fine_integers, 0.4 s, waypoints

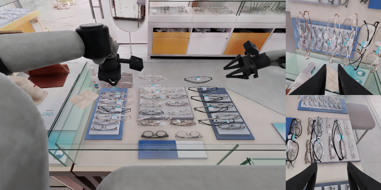R 565 -303 300, 18 80 -57, 98 -9 17, 44. L 470 173 325, 23 2 -97, -97 -9 -23, 17. Base. Camera 64 61 668, 70 1 -71, 0 -100 -1
56470,-30349,30032,-17046,-17009,-10640,4400,47037,17315,32506,-21929,19950,-2356,1675,0,0,0

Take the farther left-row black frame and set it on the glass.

done
